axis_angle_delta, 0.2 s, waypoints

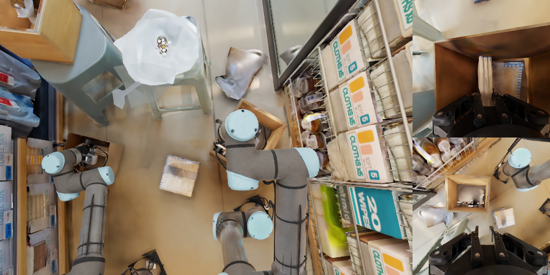R 403 -310 464, 9 6 -99, -55 83 0, 32. L 669 250 113, 19 -17 -97, -73 63 -25, 26. Camera 316 -200 1341, 12 -6 -99, -46 -89 0

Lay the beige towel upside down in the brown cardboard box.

right position: -0.2 -1.1 -0.3; rotation: 0.67 -0.35 -0.66 0.5; gripper: 3.2
left position: -0.4 0.5 -0.8; rotation: -0.76 -0.65 0.00 1.2; gripper: 0.0
